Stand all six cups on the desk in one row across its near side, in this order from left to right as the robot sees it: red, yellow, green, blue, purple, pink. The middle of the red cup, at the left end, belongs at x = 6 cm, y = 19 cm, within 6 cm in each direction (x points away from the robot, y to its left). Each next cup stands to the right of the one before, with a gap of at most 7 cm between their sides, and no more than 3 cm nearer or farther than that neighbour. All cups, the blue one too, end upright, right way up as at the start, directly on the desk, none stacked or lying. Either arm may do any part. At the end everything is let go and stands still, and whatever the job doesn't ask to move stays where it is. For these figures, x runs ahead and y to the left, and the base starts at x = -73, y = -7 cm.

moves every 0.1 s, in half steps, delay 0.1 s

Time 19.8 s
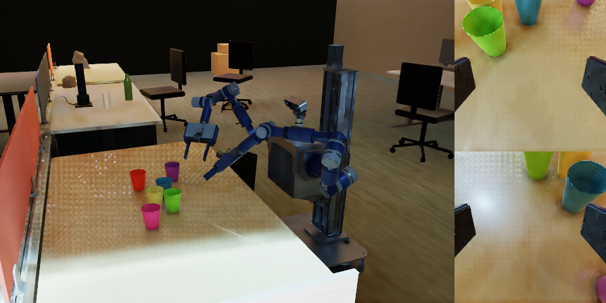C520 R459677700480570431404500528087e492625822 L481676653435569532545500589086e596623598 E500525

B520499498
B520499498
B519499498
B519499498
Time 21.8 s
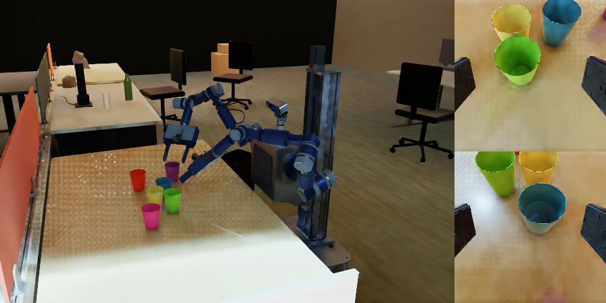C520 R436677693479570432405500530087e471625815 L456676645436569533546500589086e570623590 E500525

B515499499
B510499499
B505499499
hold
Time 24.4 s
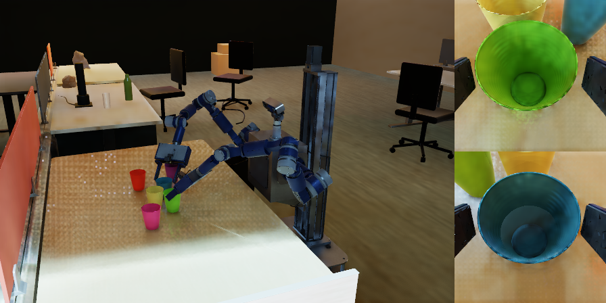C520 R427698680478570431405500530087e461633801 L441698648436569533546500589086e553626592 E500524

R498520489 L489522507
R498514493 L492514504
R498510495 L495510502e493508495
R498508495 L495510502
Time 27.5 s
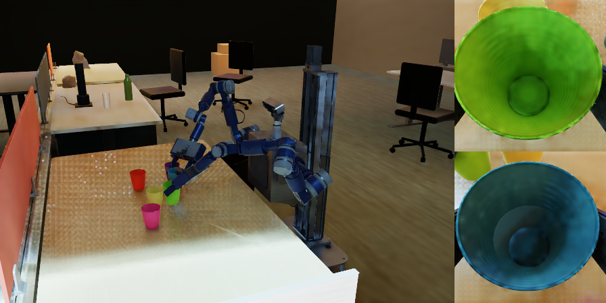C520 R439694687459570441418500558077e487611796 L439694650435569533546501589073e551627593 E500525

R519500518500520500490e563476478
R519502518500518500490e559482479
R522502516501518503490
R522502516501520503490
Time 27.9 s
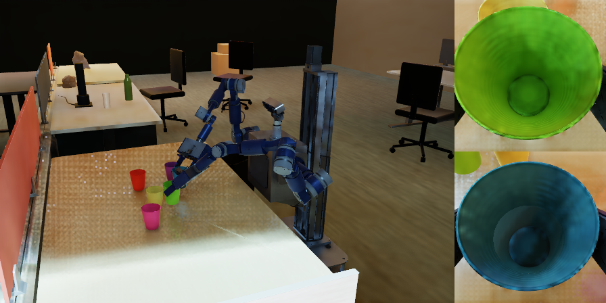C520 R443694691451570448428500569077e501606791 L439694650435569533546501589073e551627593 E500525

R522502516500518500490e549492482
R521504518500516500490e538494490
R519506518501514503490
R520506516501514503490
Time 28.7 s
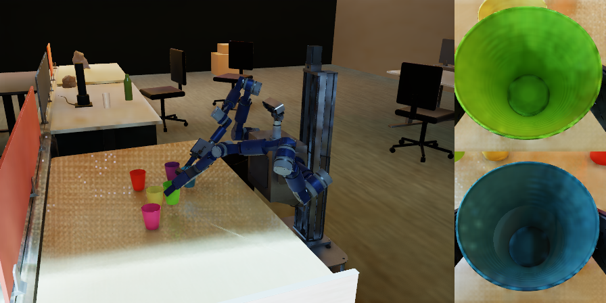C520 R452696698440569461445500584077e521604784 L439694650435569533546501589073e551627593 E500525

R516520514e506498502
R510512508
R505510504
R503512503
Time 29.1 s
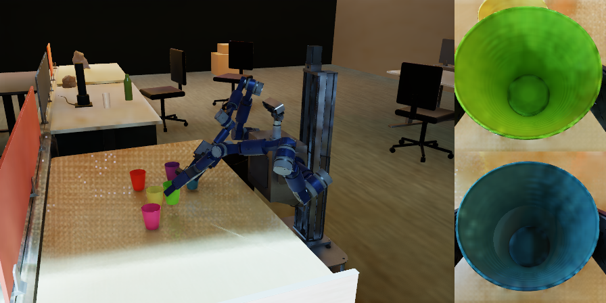C520 R455700700439570462447499585077e523604783 L439694650435569533546501589073e551627593 E500525

R503512503
R502508501
R500504500500500500514
R500502500500500500510
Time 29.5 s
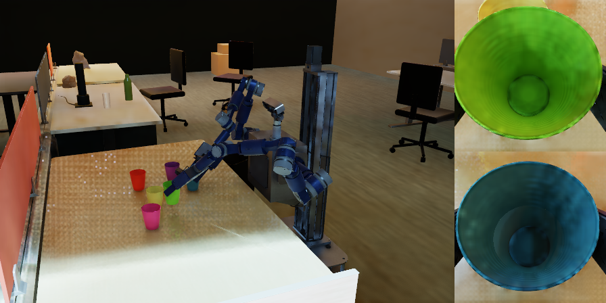C520 R455702701439570462447499585079e524604782 L439694650435569533546501589073e551627593 E500525

R500500500500500500505
hold
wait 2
R502476501
R503450503
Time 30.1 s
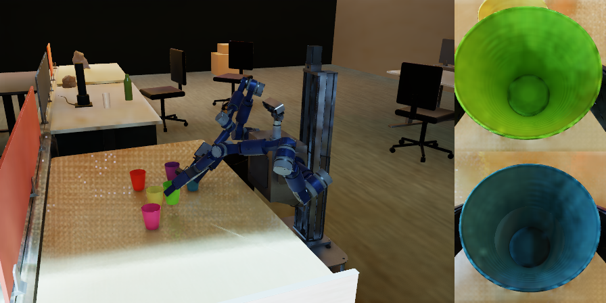C520 R455701701439570462446499584087e524604783 L439694650435569533546501589073e551627593 E500525

R505418504
R508398503
R508414503
R506440502e476496536
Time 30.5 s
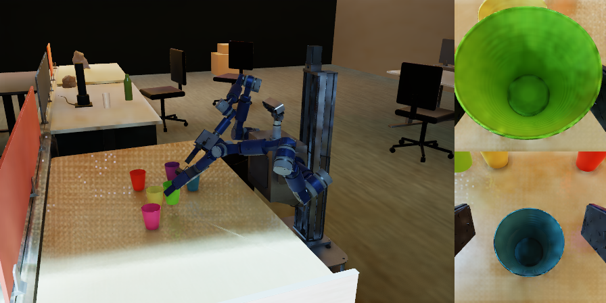C520 R456684701439569462446499584087e521601793 L439694650435569533546501589073e551627593 E500525

R503472503e481498519
R500492500
hold
hold
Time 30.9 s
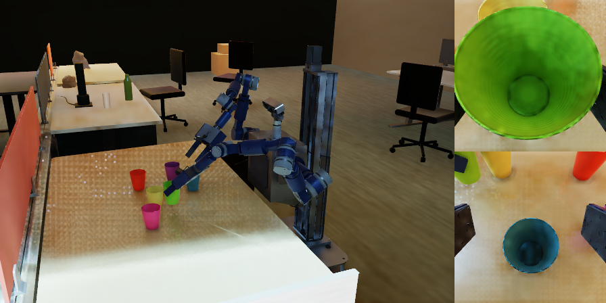C520 R457678701439569462446500584087e518601797 L439694650435569533546501589073e551627593 E500525

hold
L507500509500504500490
L517500519500506500490
L520500522500506500490
L520502520500506500490
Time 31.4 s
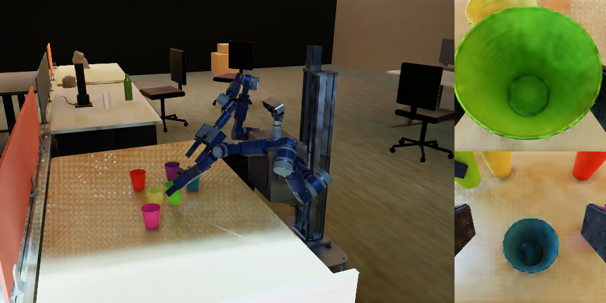C520 R457678701439569462446500584087e518601797 L441695652437569535549501587073e552627593 E500525

L519500519500506500490
L518500521500506500490
L520500522500506500490
L519500519500506500490
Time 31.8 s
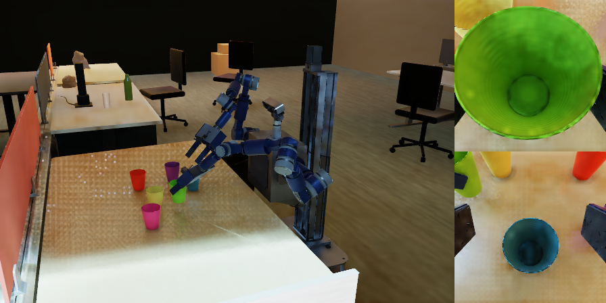C520 R457678701439569462446500584087e518601797 L445695657439570537552500585073e553626592 E500525

L517500519500508500490e500510487
L519502519500510500490
L519504519500510500490
L520502522500510500490
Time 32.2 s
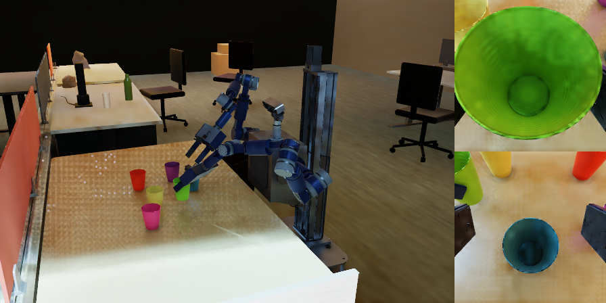C520 R457678701439569462446500584087e518601797 L449694661441569541558501582073e553628590 E500525

L520502522501510498490
L517502519501510498490
L517504519500510500490
L519504519502508501490
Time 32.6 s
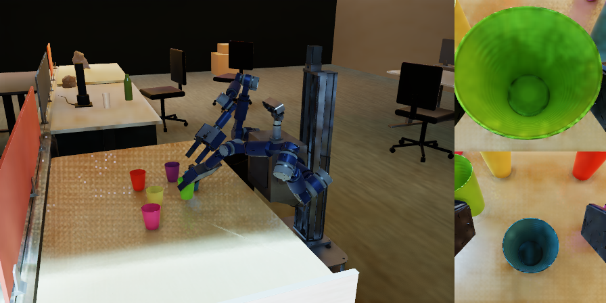C520 R457678701439569462446500584087e518601797 L453695665444570546564500577073e553629589 E500525

L520504520502508501490
L520504520500510500490
L520504522500510500490
L519504519500508500490
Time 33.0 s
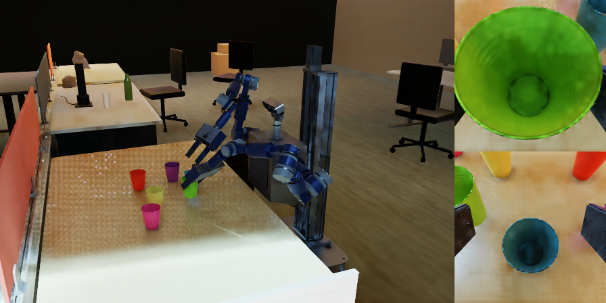C520 R457678701439569462446500584087e518601797 L457695670447569550569500573073e553631587 E500525

L509502510
L507504509500504500490
L512506513
L510506512500504500490
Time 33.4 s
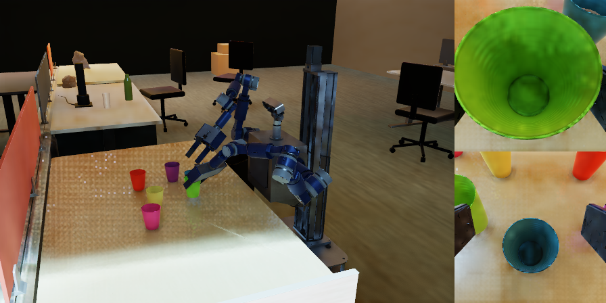C520 R457678701439569462446500584087e518601797 L460697672449569552572500570073e553631587 E500525

L509506512
L509506510
L509508510
L505508508500502500490
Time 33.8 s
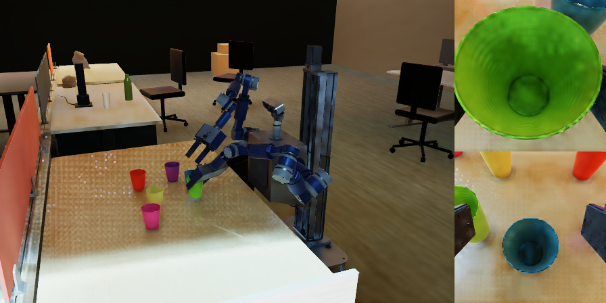C520 R457678701439569462446500584087e518601797 L462698675450569553573500569073e553631587 E500525

L506508506e496504499
L506506506
L504506506
L504506506
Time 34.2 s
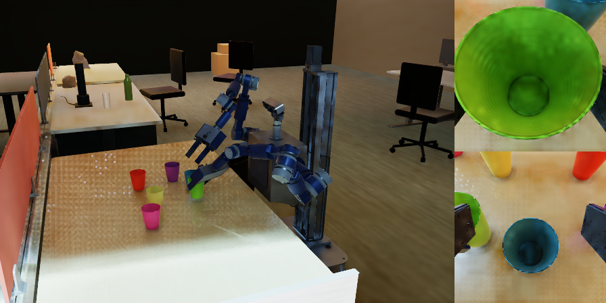C520 R457678701439569462446500584087e518601797 L463699676451569553573500568073e553631587 E500525

L504504506500502500490
L505504504
L503506503
L501508503
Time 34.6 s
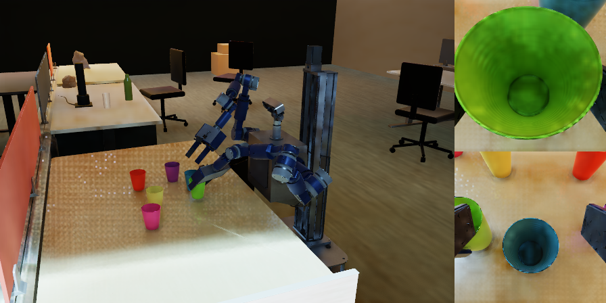C520 R457678701439569462446500584087e518601797 L464700677451569553574500567073e552631588 E500525

L501508503
L503508503
L503508503
L501508503
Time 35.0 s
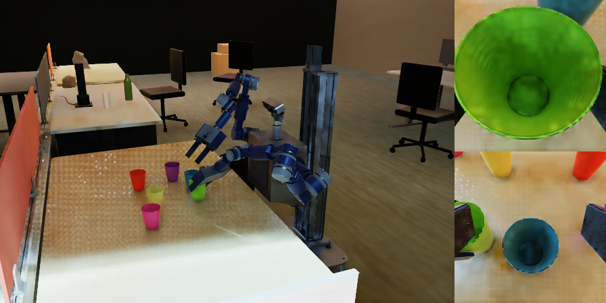C520 R457678701439569462446500584087e518601797 L465702678452569553574500568073e552631588 E500525

L502506501
hold
L500502500
L500502500500500500514
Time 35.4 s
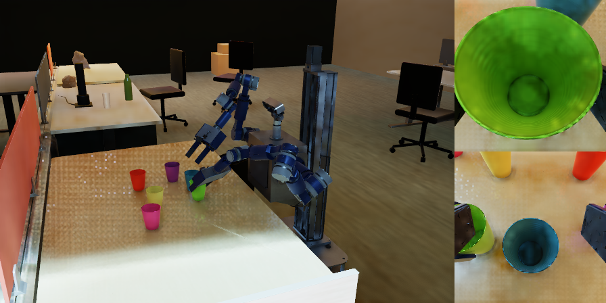C520 R457678701439569462446500584087e518601797 L465703678451569554574500567073e552630588 E500525

L500502500500500500514
L500500500500500500507
hold
hold
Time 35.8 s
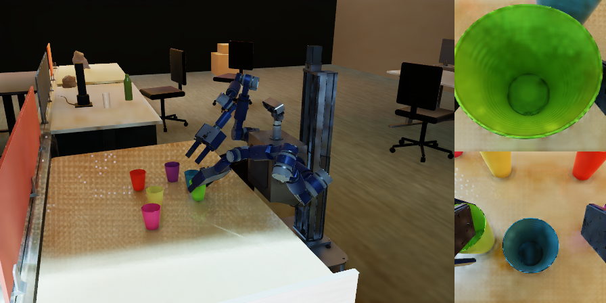C520 R457678701439569462446500584087e518601797 L465703678451569554574500568086e552630588 E500525

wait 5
R497506508 L500490500
R493510512 L500476500
R492512516498498499500 L500472500
R492512516 L500472500
R492512516 L500472500
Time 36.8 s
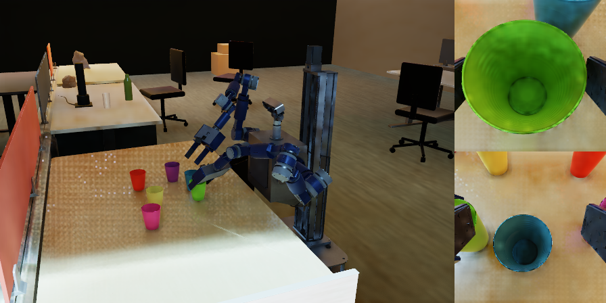C520 R455680704439569461446500584087e517600799 L465699678452569553574500567086e553630588 E500525

R491510514 L500472500
R490510516500498500500 L498474499500498500500
R492510516 L497474497500496500500
R492508516 L492474493500492500500
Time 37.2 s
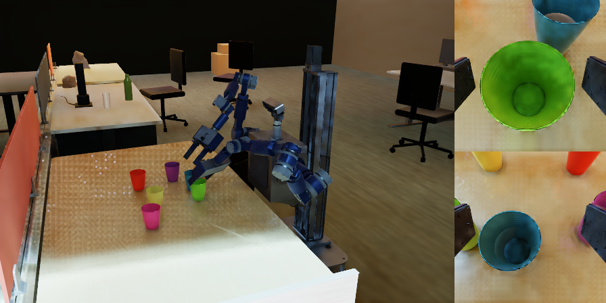C520 R453682707440569461445500584087e516600801 L465693678451569553573500568086e554629588 E500525

R492508516 L488476491500490500500
R491506518500498500500 L484480490497486501500
R489506519 L481484487497484501500
R489506519 L480482484499484502500e508480518
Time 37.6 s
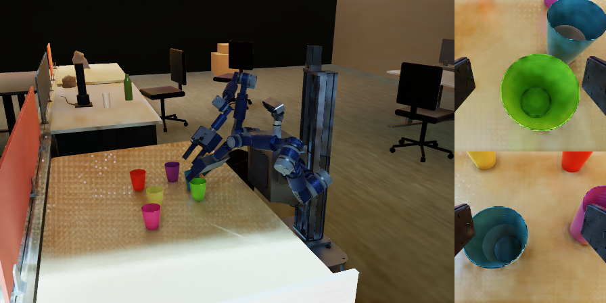C520 R452684711440569460445500583087e515600804 L462688676446570548567500575086e556625591 E500525

R491506518500498500500 L482484485500484500500
R491504518 L479488486500484500500
R489502517 L478490484500482500500
R489500517500498500500 L478494484500480500500
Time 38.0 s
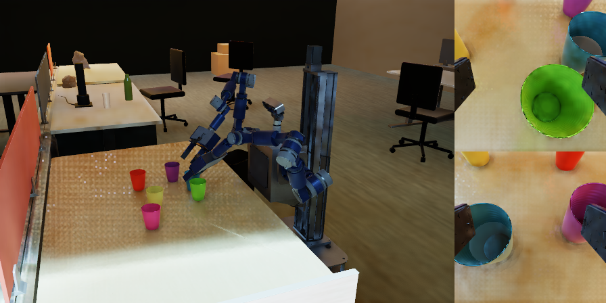C520 R449685715440569460444500583087e514600808 L458686672441570541557500582086e558620596 E500525

R491500518 L478496484499480502500
R491500518500498500500e501500520 L478498484497480501500
R491500520 L477500481498478499500
R489500519498498499500 L477500481500478500500
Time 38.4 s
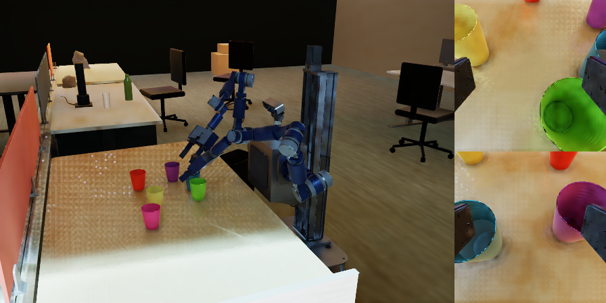C520 R447685719441570459443499582087e512600812 L453685669435570531543500590086e560614605 E500525

R489500517 L478500484499480502500
R491500518 L478498484497480501500
R491500518500498500500 L476498483498480499500
R491500518 L476500483500480500500
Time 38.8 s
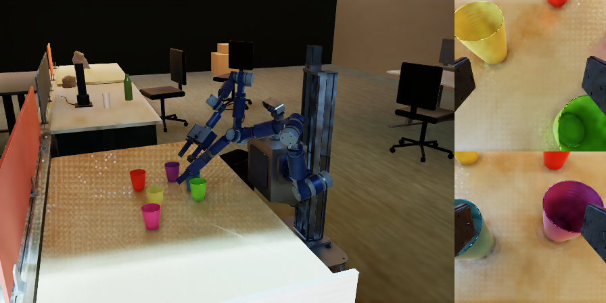C520 R445685723442569458442500581087e511601817 L448685665431570520528500596086e561610615 E500525

R489500517 L479502482500480500500
R494500511 L489500490500488500500
R494498511500498500500 L488498491500490500500
R493498514 L483498488500486500500
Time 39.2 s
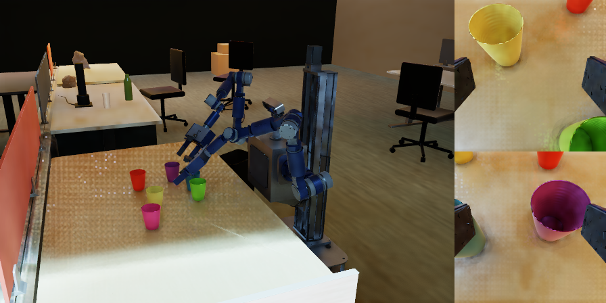C520 R443685726442569457441500581087e510602820 L445685662429570512517500599087e560608623 E500525

R494498511 L486498491499490502500
R495496509 L488496491497492501500
R496494511 L487494489500490500500e490502509
R497496508 L492496493500492500500e491504501
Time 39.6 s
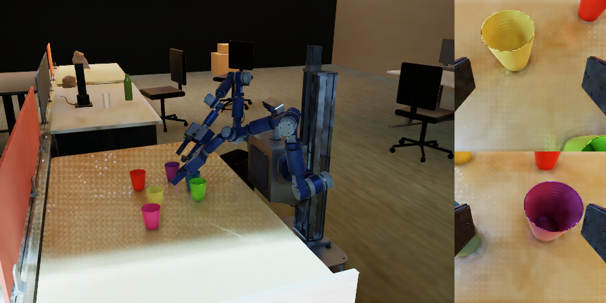C520 R442684728442569457440500580087e508603824 L442684660428569506509500600087e559608628 E500525

R489486519500498500500 L482486485500486500500
R481474534 L468474476500478500500
R485476529 L473478480500486500500
R491484518498498499500e486514533 L483488488
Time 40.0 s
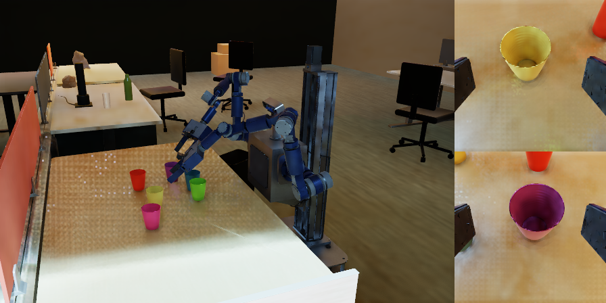C520 R440681733443570457440500580087e506605830 L437680656427569498498500600087e557608631 E500525

R497494509e489508519 L493496495
hold
hold
hold
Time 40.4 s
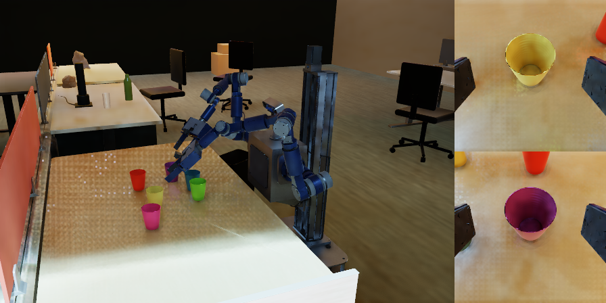C520 R439680735443569456439501579087e505606834 L435679655428569498497500600087e555609631 E500525

R493510495 L492510499
R488520492 L485518501
R488524492 L483524500501498498500
R488524492 L483524500
R488524492 L485524501
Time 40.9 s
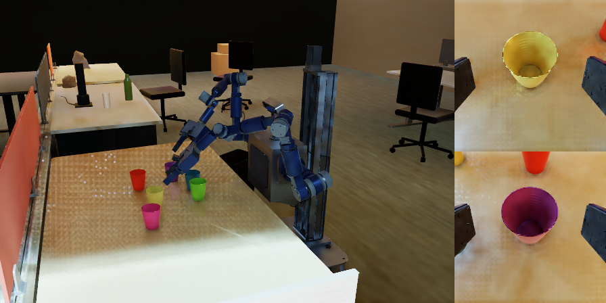C520 R437683733443569456439500579087e503606831 L433683655428570497496500600087e552610632 E500525

R488526493 L485524501
R486526493 L483524500
R488522492 L485522501
R490522492 L485522501
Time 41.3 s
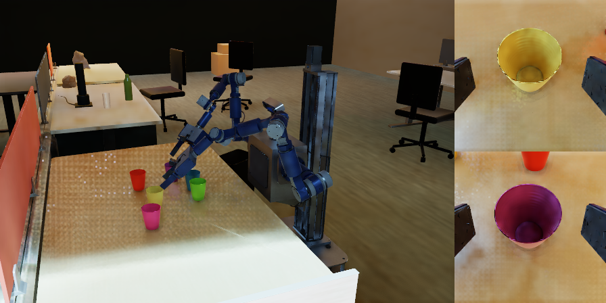C520 R434688732443569456439500579087e501605827 L429687655428570497496500600087e549612633 E500525

R488524492 L485524501
R488526492 L485526499
R488526492 L484526498
R488524492 L483524500
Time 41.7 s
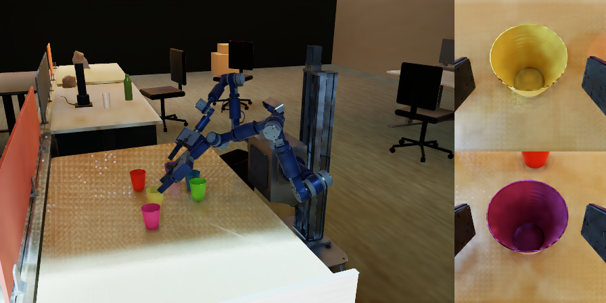C520 R432693730443569456439500579087e500605822 L426692655428570497496500600087e545614635 E500525

R488524492 L485524501
R488526492 L485524501
R488524492 L485522499
R490522492 L485522499
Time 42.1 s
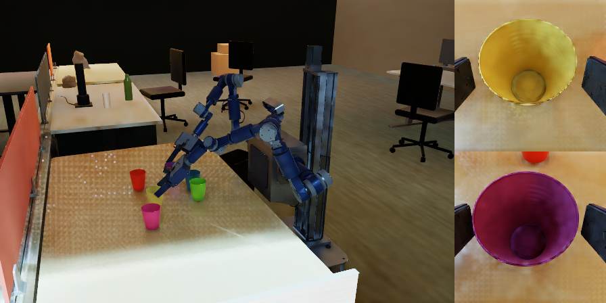C520 R429698728443569456439500579087e498605817 L423697655428570497496500600087e542617637 E500525

R490520492 L487522500
R493512495e486504491 L491516501
R497506497e488504498 L492514499
R499506497 L492516499
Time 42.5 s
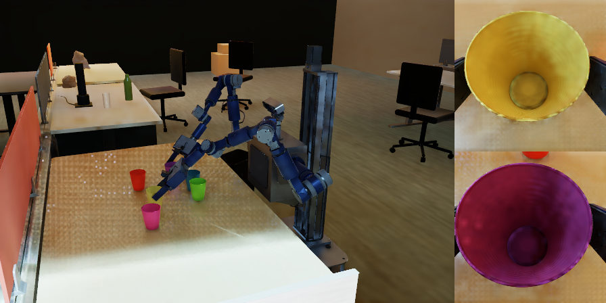C520 R427702727443569456439500579087e496605814 L420701655428570497496500600087e539619638 E500525

R498506499 L494514500
R500502500502500501465 L496506501498500499465
R500500500502500501465 L498502499498500499465
R500500500500500500478 L500500500500500500479
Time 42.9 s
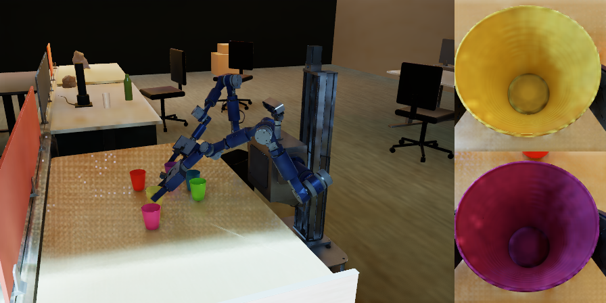C520 R427702727443569456439500579075e496606813 L419703655428570497496500600074e537620639 E500525

R500500500500500500478 L500500500500500500479
R500500500500500500478 L500500500500500500479
R500488500 L500488500
R500474500 L500474500
R500460500 L500460500
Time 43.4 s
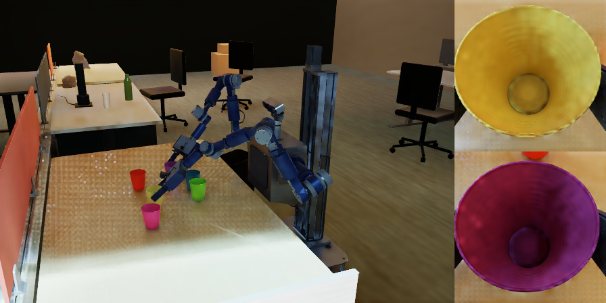C520 R427701727443570457439499579075e495606814 L419701655428570497496500600074e537620638 E500524

R500450500 L500452500
R501470498 L500470500e503500474
R501492498 L500492500e500502483
hold
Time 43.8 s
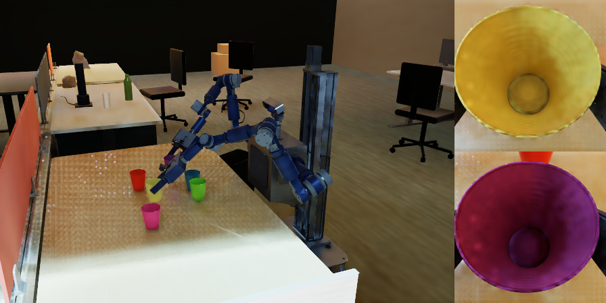C520 R427693726443569456439499579075e495606820 L419693655428569497496500600074e539619634 E500524

hold
hold
R504500499 L512500496500498500490
R509500499 L524500494500496500490
R511500500500502500490 L526498492499496502490
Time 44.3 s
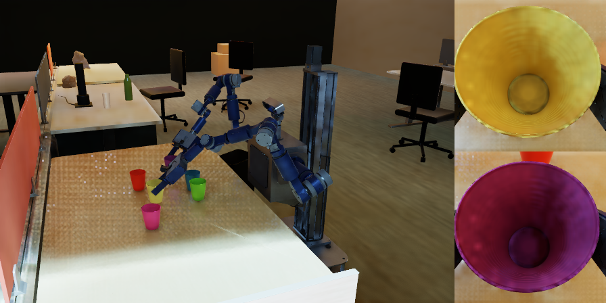C520 R428693726443569456439499579075e495606819 L421695655429570496495500600074e540618634 E500525

R511502500 L526498492499496502490
R511502500 L526498492500496500490
R511500500 L528498493500496500490
R511500500500502500490 L528498493500494500490
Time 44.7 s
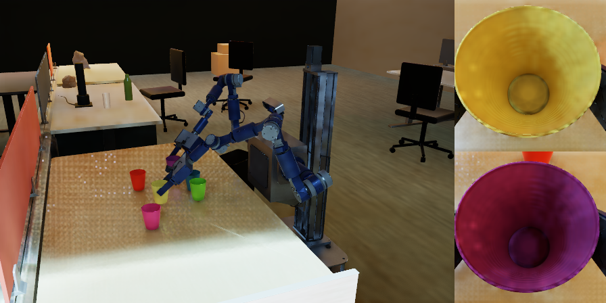C520 R430694727442570457440499580075e497605818 L426695653429570494492500600074e545615636 E500525

R511500500 L524498494
R511500500 L524498494500496500490
R510500497 L526498492500492500490
R510502497500502500490 L526500492499492502490
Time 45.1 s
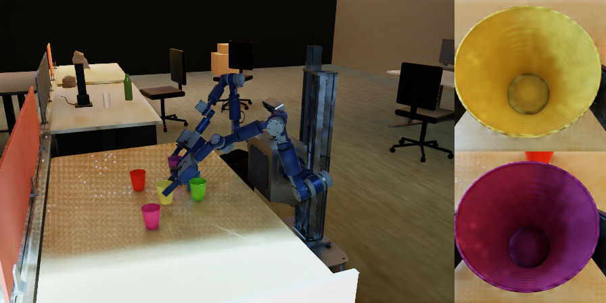C520 R432694726442570458440499580075e500604817 L432694652429570491487500599074e549612639 E500525

R511502500 L525500494499492502490
R511502500 L526498492500492500490
R511500500500502500490 L528498493500492500490e520490509
R511500498 L528500493500492500490
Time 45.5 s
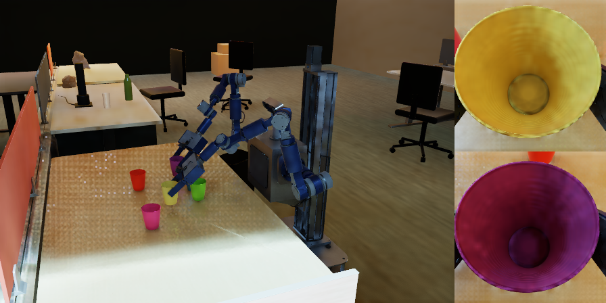C520 R434694726442570458441499581075e502603816 L437694650429569487481499598074e554609644 E500525

R509500499 L524498494498494499490
R509502499500502500490 L524498494500492500490
R511502500 L525500494500492500490
R511504500 L528500493500492500490
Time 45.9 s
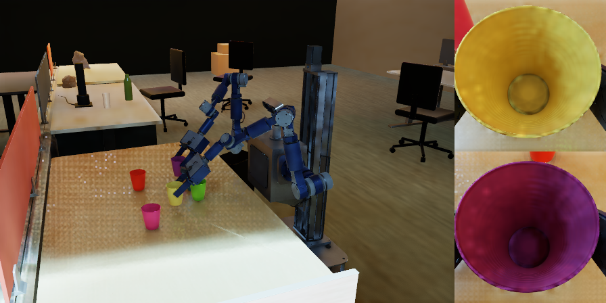C520 R436694726441570459442499582075e504603815 L443694649430570483476500597074e559608646 E500525

R511504500500502500490 L528500493500492500490
R511504500 L527498495499492502490
R509502499 L527498495499490502490
R509502499500502500490 L528498493498490499490
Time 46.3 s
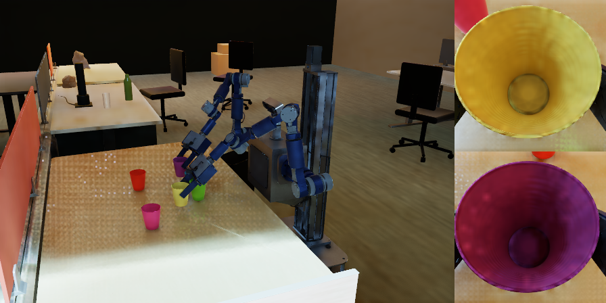C520 R439695726441570460443499582075e506602813 L449694647431569478469500595074e563607650 E500525

R509502499 L524500494498492499490
R509504499 L525500496500494500490
R509504499500502500490 L527500497500494500490
R509504499 L529500497500492500490
